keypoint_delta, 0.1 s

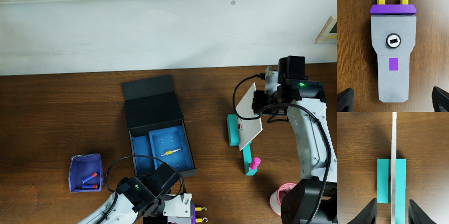R 268 746 416, -12 92 38, 99 13 -2, 30. L -24 843 127, 25 97 -1, 2 -2 -100, 72. Camera 941, -1 88 47, 100 1 0

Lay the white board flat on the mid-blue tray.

R501511502501502493492503493 L500500500500500504500500495
